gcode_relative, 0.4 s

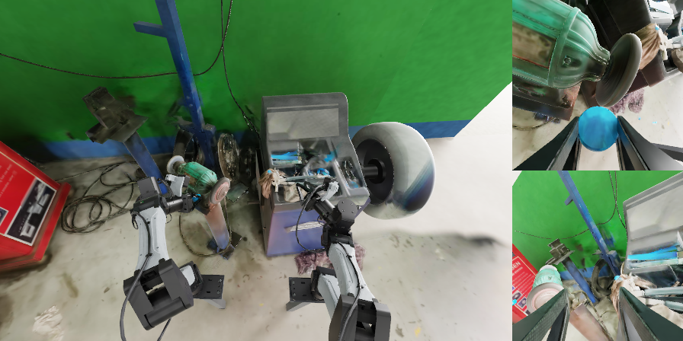R 305 -165 1048, 83 56 0, 50 -74 -44, 46. L 278 247 983, 62 -44 -65, -26 -89 36, 34. Camera -120 -1 1676, 62 1 -79, 3 -100 0

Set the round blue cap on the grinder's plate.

T1 G91 G1 X0.1 Y0.0 Z-0.3 A0.0 B0.0 C0.0 S45.5
T2 G91 G1 X8.2 Y41.6 Z-32.0 A5.2 B-7.8 C0.2 S27.8
